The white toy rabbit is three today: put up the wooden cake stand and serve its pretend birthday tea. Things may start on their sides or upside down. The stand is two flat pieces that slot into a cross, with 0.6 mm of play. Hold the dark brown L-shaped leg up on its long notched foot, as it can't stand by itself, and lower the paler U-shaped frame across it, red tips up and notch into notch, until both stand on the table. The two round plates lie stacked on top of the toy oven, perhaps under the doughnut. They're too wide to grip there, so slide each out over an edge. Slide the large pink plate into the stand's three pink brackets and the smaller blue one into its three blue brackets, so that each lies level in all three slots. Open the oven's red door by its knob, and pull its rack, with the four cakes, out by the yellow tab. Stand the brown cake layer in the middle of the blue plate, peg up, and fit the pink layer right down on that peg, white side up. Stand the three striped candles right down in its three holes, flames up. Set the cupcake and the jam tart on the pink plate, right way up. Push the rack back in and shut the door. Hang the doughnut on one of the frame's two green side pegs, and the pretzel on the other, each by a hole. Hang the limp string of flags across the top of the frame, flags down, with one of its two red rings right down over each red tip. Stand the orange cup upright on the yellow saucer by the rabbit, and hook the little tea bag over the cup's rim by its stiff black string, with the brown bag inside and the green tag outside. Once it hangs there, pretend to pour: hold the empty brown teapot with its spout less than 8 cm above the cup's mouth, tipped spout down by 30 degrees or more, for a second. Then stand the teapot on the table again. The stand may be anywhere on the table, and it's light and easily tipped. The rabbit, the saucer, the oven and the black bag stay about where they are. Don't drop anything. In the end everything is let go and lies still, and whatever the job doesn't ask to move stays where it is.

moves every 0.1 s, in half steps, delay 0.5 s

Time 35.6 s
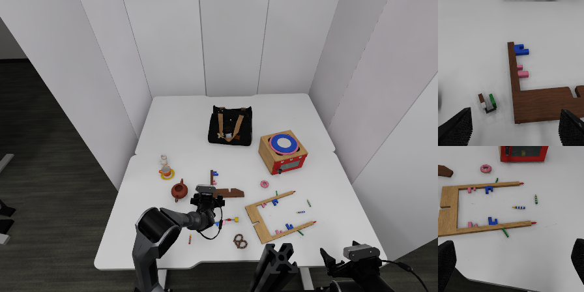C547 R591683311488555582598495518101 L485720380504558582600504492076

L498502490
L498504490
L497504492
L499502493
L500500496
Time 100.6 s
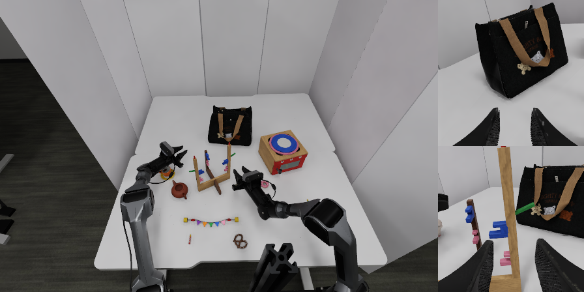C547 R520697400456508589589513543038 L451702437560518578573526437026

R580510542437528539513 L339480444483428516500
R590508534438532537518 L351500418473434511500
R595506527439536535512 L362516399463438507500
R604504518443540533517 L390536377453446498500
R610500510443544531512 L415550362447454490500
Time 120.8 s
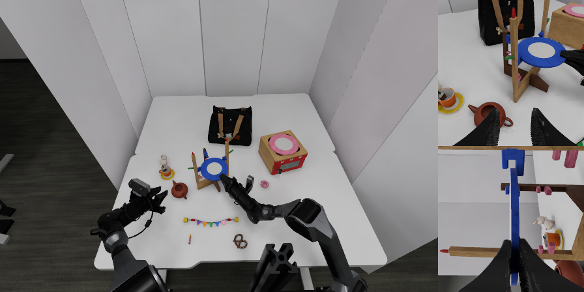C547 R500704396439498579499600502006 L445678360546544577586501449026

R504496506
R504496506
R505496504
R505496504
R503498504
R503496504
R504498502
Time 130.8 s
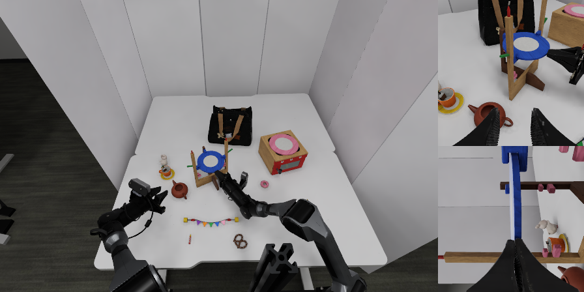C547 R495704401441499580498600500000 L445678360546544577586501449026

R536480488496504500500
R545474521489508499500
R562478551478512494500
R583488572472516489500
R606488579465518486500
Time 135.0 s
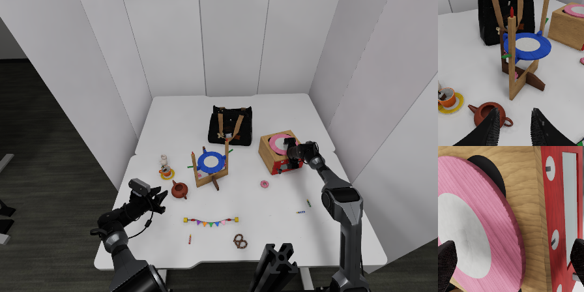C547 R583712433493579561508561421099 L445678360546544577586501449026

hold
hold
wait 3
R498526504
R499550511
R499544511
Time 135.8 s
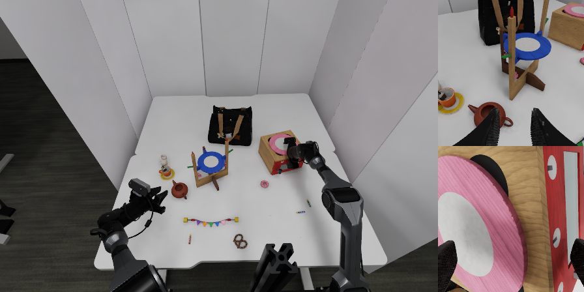C547 R583711433493579561507561421099 L445678360546544577586501449026

R499536506
R499520502
R499518502
R500518500
R500516500
R500516500
R501516498
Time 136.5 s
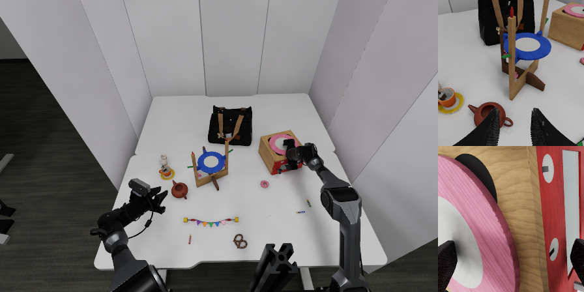C547 R583715434493578562507562422099 L445678360546544577586501449026

R502514481
R504510464
R504512449
R506512441
R505510438
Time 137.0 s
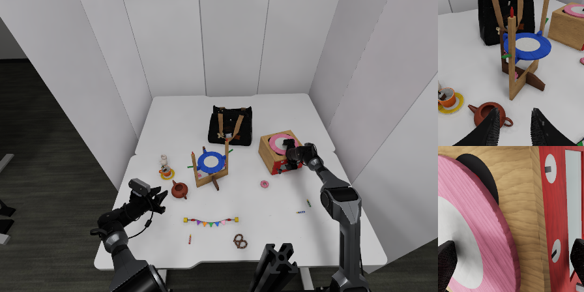C547 R583715434493578562507563422099 L445678360546544577586501449026

R505512438494500499500
R505512438494502499500
R505512438494502499500
R503510455494502499500
R505510471494500499500
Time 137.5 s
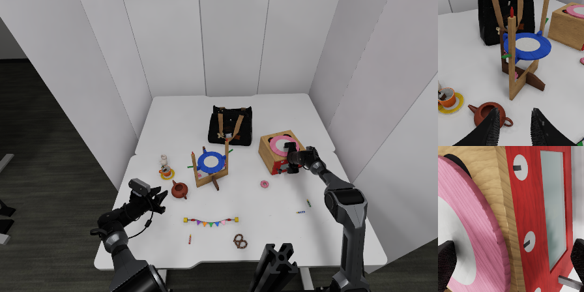C547 R584715428493577564507564424100 L445678360546544577586501449026

R504510482492500498500
R503510484492500498500
R501510485492500498500
R501510485492500498500
R502508487
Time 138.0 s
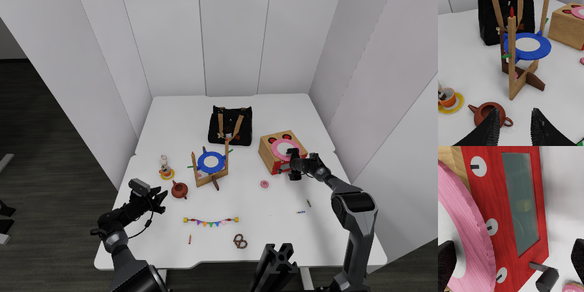C547 R584715420493576564506565424100 L445678360546544577586501449026

R502508487
R502508490
R502508492
R501508494
R500506496
R500506496
R500506496
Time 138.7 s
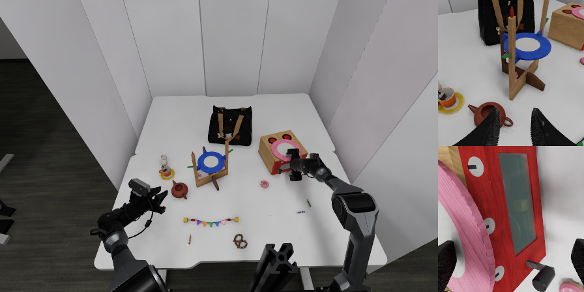C547 R585715419493577563507564423100 L445678360546544577586501449026

R502506496
R499480497
R499456497
R498458499
R498464508
R499466517511498501500
R497466521513498502500
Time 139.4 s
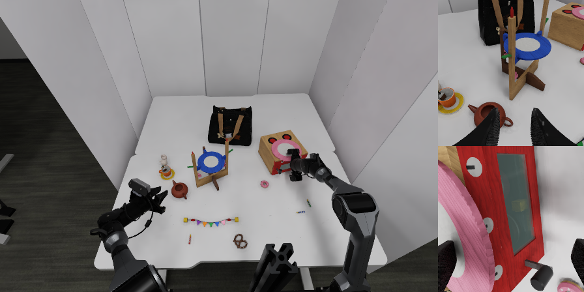C547 R585715418494578563507563423100 L445678360546544577586501449026

R497466521513498500500
R496466522513498502500
R498468519513498502500
R498468519513500502500
R497472516511500501500
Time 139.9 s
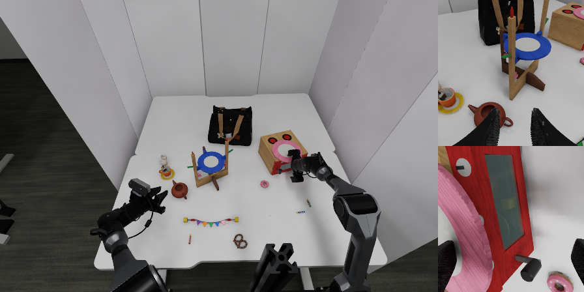C547 R585715415494582557506558419100 L445678360546544577586501449026

R497476516510502502500
R499484511507502503500
R499492506
hold
hold
hold
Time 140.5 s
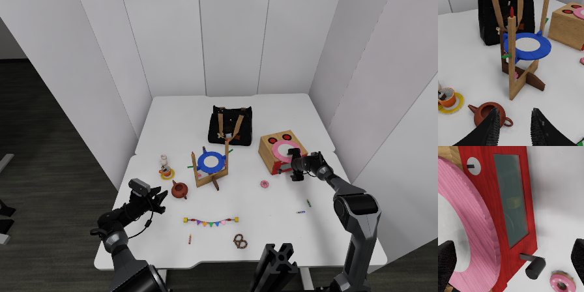C547 R585712416494580559508559420100 L445678360546544577586501449026

hold
R501500498513500500485
R501500498528500502485
R502500496543500503472
R502498496552500502479
R500496496558500503470
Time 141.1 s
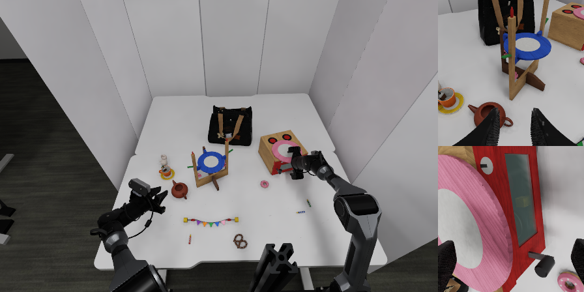C547 R585711417494579561507562422100 L445678360546544577586501449026

R501494494559500501478
R503492495561500502471
R499492493559500501480
R497498492556498502491
R496502489555498501500
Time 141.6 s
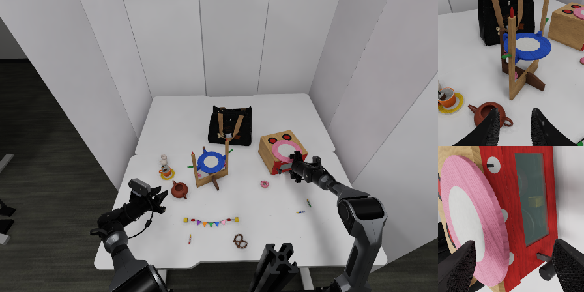C547 R585711417492561578504579439061 L445678360546544577586501449026

R495502497546498502500
R494500504535498501500
R491504518518496500495
R488506530507496499495
R491508524
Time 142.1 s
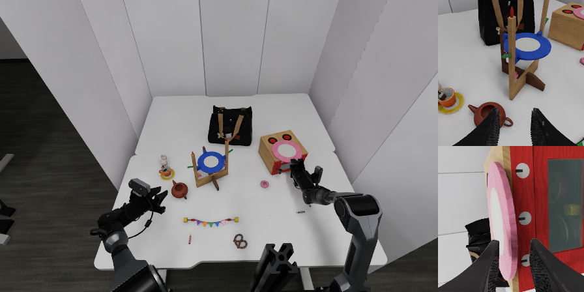C547 R586708416493523597501597477027 L445678360546544577586501449026

R492512512
R492518503495496497500
R493518501495496497500
R493516501
R494514499
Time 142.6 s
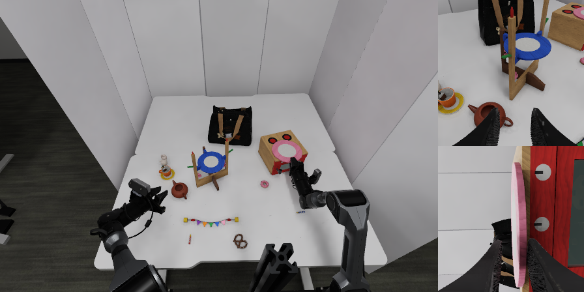C547 R586706419493502600499600498022 L445678360546544577586501449026

R496510498
R498506499
hold
hold
R501496498500500500490
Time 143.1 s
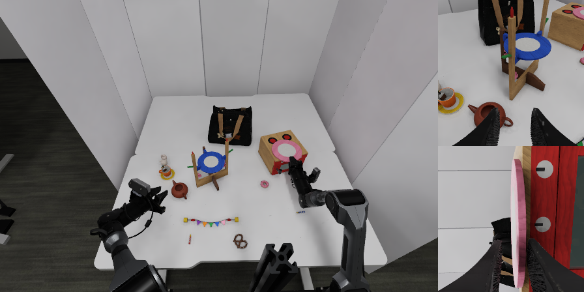C547 R585707420492503600500600497022 L445678360546544577586501449026

R501490498500500500490
R501490498500500500495
R499490497
R499488497502500501487
R501488498502500501487
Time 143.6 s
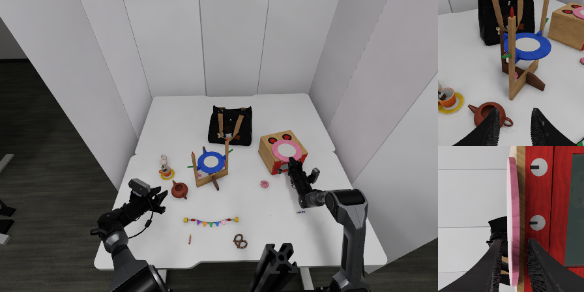C547 R585708420491504600500600496022 L445678360546544577586501449026

R501492498502502501494
R501496498500502500495
R501496498500500500495
hold
hold
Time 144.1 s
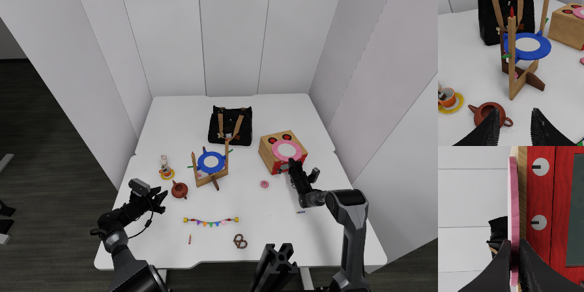C547 R585707420491504600500600496006 L445678360546544577586501449026

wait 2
R498480499
R495460497
R463464489500494500495
R429472482501488503495
R388490465499482502495
R365500454497478501495
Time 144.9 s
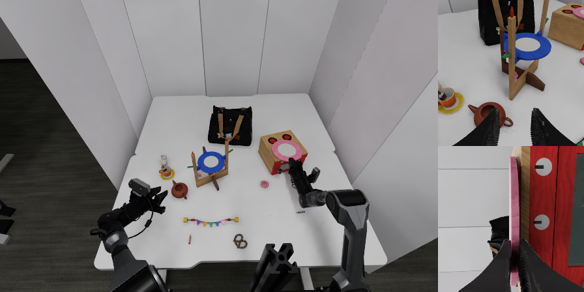C547 R585707420491504599500600496006 L445678360546544577586501449026

R365502445497476501495
R376500444499478502495
R389498441499480502495
R392496438500480500495
R390498428500478500495
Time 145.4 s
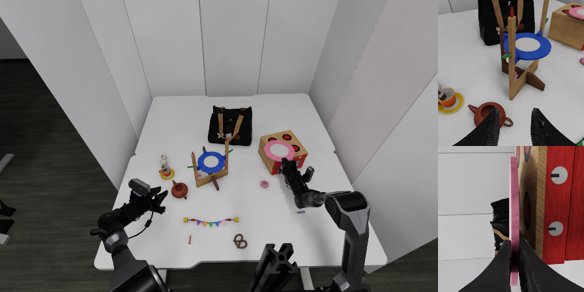C547 R572703416483507598500600493006 L445678360546544577586501449026

R389498421500478500495
R407496430502480501495
R424492440504484502495
R442490449504488502495
R452488453504490502495
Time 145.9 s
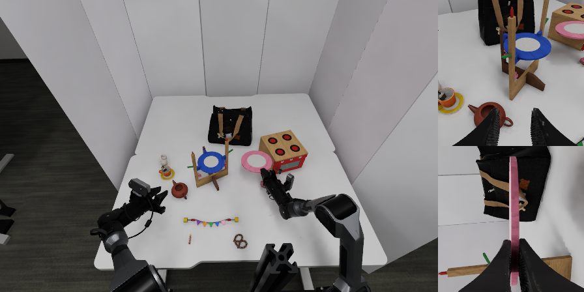C547 R546706403466512593502599488006 L445678360546544577586501449026

R450488447504488502495
R445490443504486500495
R433494444504484500495
R424496446502482501495
R428498484504488502495
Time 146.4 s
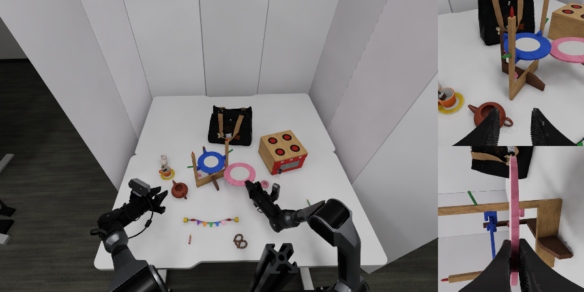C547 R528708388453516587505599485006 L445678360546544577586501449026

R436502523504494502495
R446512554507498503495
R456520565511500505495
R467528564514502507495
R474526556518500509495
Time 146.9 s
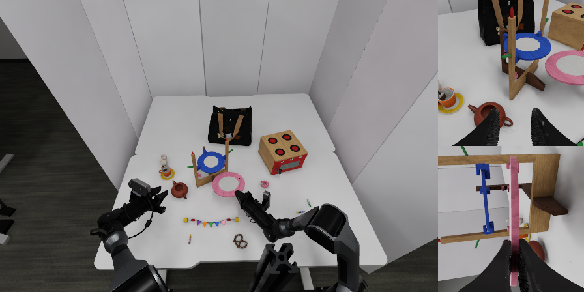C547 R515709376444517581508598484006 L445678360546544577586501449026

R483510536516500508495
R490494522513500506495
R495484511508500506495
R496484509508500506495
R498484508506500505495
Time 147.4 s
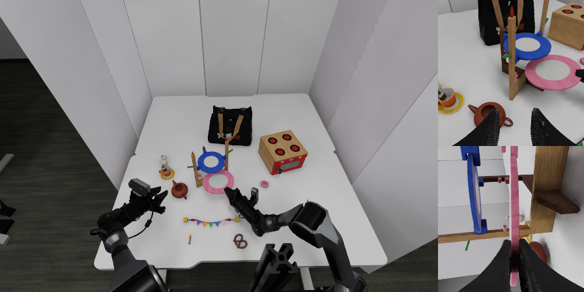C547 R505715385442514581506599488006 L445678360546544577586501449026

R498484508506500505495
R498488508505500503495
R498494504
hold
hold
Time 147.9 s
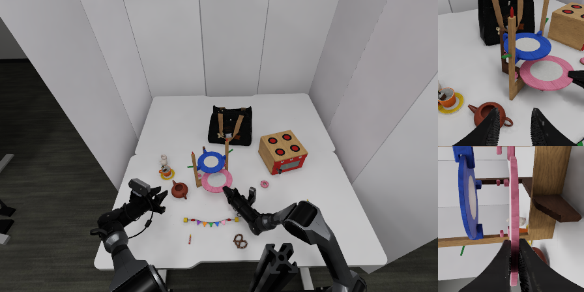C547 R503717387442510581505599491006 L445678360546544577586501449026

hold
hold
R499502506
R501504512503498499495
R499506515
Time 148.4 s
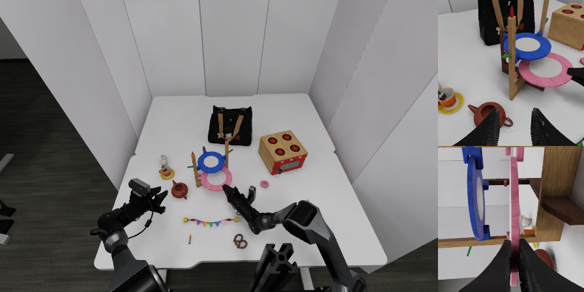C547 R503715388442507581503600493006 L445678360546544577586501449026

R499508517502498501495
R495506515504498502495
R493506514
R496502509
R498502504
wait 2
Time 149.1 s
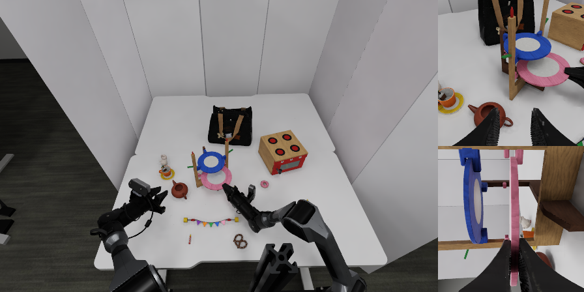C547 R503716391441506581504600495006 L445678360546544577586501449026

hold
R499502506
R496504509502500501495
R492504516
R491506520
R491506520502500501495
R491508520502500501495
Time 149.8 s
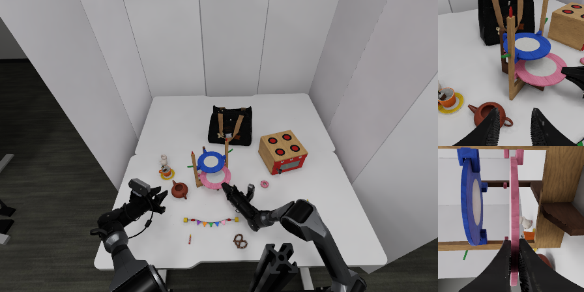C547 R502717392441505580503600497006 L445678360546544577586501449026

R491506520
R491504518502500501495
R495504511
R497504505
hold
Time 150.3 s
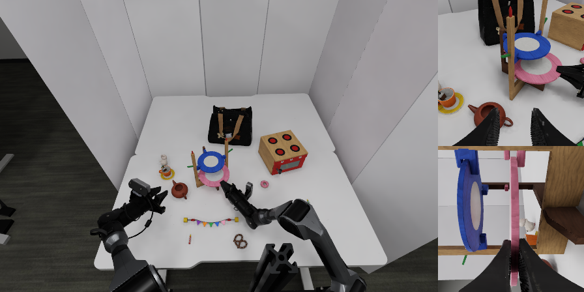C547 R500717396441502580502600499006 L445678360546544577586501449026

hold
hold
R497502505
R498502510
R496504514
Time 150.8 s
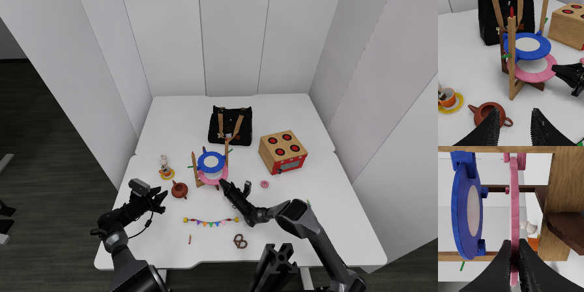C547 R499718398441500580501600500006 L445678360546544577586501449026

R494504517500498500495
R491502518
R490502517
R490502517
R489502519
R492502512
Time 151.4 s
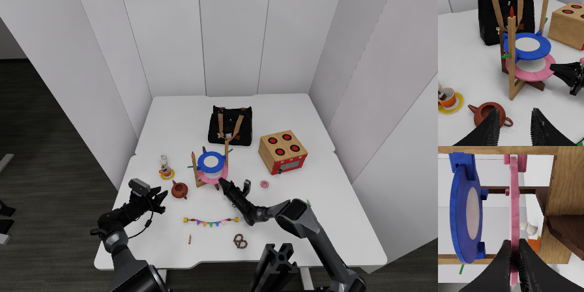C547 R499718400441500580501600501006 L445678360546544577586501449026

R497502507
hold
hold
hold
hold
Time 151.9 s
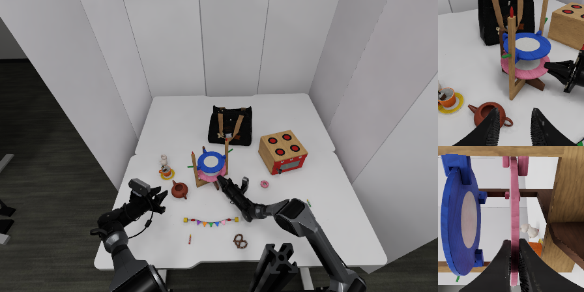C547 R497718404440499580500600501006 L445678360546544577586501449026

R500502500497500501515
R500502500498500499515
R500500500498500499510
hold
R514500480
R527498462
R535498450
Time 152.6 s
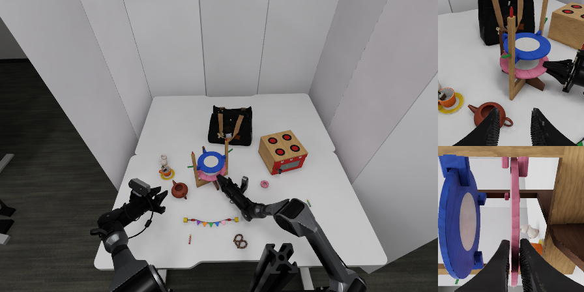C547 R496718404440500580500600501014 L445678360546544577586501449026

R535496448
R523494465
R511492481
R502492490
R500494491
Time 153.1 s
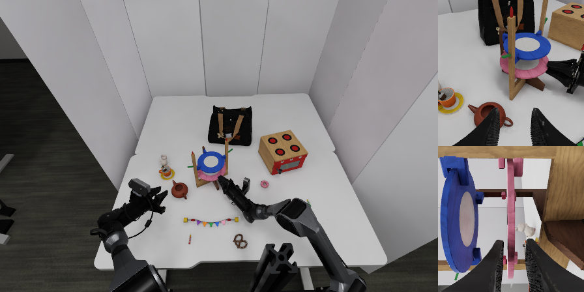C547 R499719401440502580502600499019 L445678360546544577586501449026

R500496491
R499496493
R498496495
R498496495
hold
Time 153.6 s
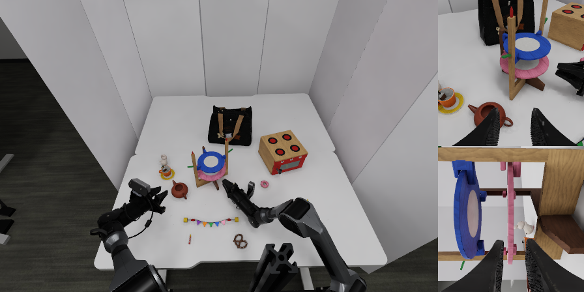C547 R503718397440501580501600499019 L445678360546544577586501449026

hold
hold
hold
hold
R521494512501504485500
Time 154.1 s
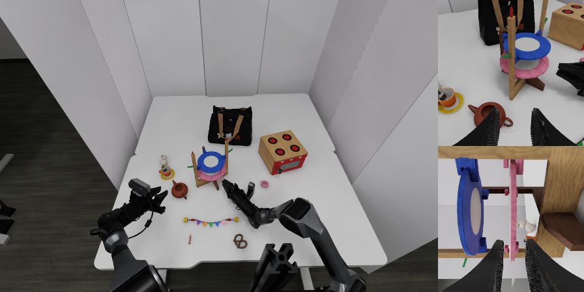C547 R503718396440500580501600500019 L445678360546544577586501449026

R540488523504506469500
R571482533504506444500
R597484539503508428500
R605488530502504426500
R599494516501500428500
R600500503497496428500
R605504497496492425500
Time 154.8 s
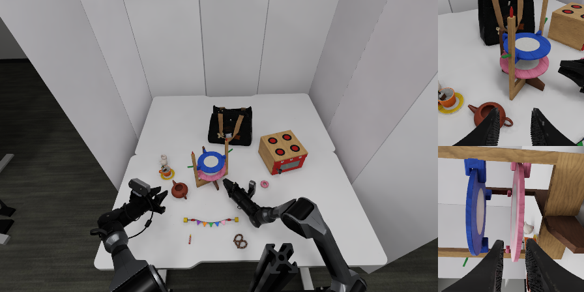C547 R505715397441504581509600502019 L445678360546544577586501449026

R614508503493490421500
R617512509490488418500
R616520517488486417506
R611522523488486422506
R603518526488484428507
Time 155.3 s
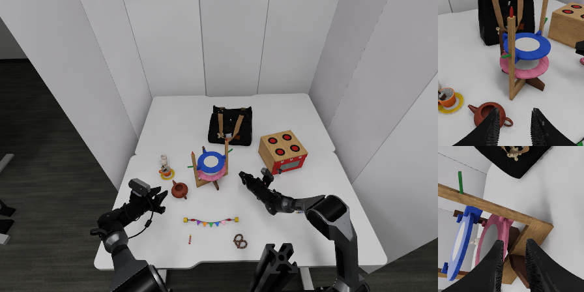C547 R526710402451528582553585503019 L445678360546544577586501449026

R599516525485482433500
R609512518481480433500
R620508512477478432500
R608504505478478443500
R589502498478484457500
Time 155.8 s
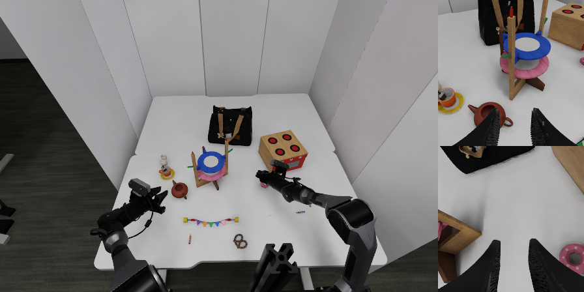C547 R548711404466555576588547505026 L445678360546544577586501449026

R555500497486490473500
R529500498493494486500
R515498501497498492500
R512498503
R512498503
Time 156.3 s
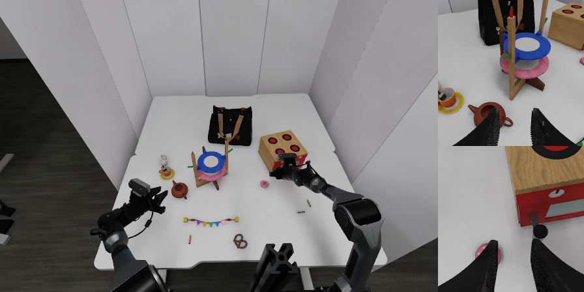C547 R569713407484575564599508515029 L445678360546544577586501449026

R512498503
R510500502
R508500502
R504502500
hold
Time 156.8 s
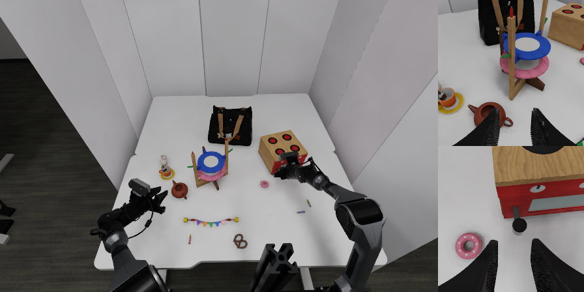C547 R572713407487579561598501519029 L445678360546544577586501449026

hold
hold
R498518513
R497534525
R495544533
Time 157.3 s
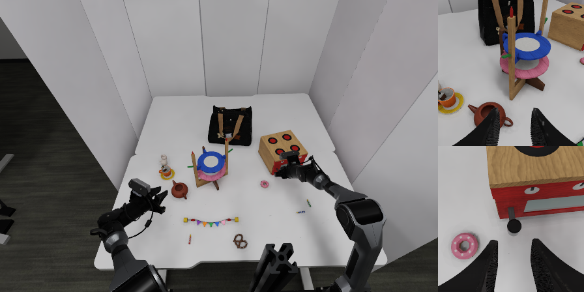C547 R574713407489579560598500519029 L445678360546544577586501449026

R495546538
R495538535
R494532531
R495518520
R496508514
R498500510
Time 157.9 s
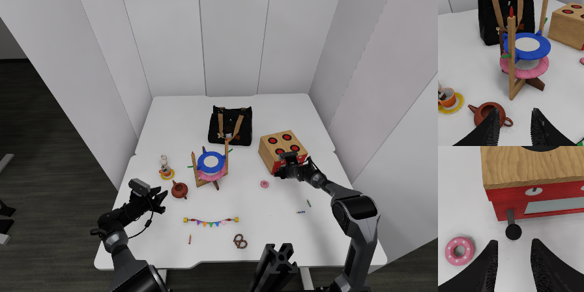C547 R573718410489580559598500518029 L445678360546544577586501449026

R498498508
R499500506
R498502504
R498502504504500502480
R499502502502500501480
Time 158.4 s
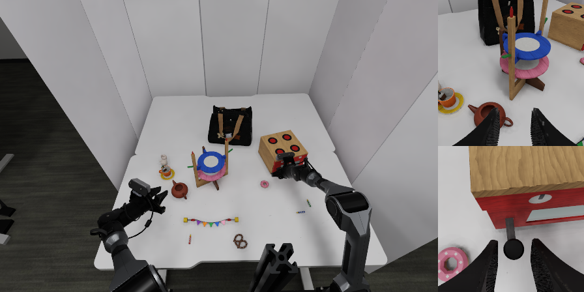C547 R573723414489580559598500518029 L445678360546544577586501449026

R498502499499500502490
R501504498499500502493
R501504498499500502493
R501502498500502500493
hold
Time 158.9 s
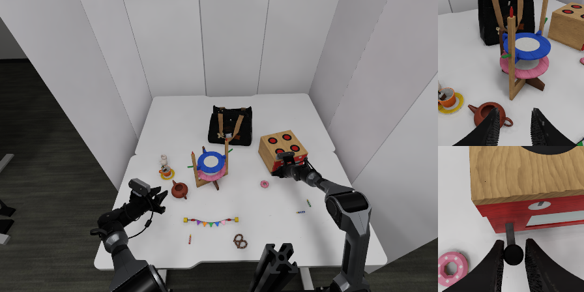C547 R573723415489579560598500518017 L445678360546544577586501449026

hold
hold
hold
hold
hold
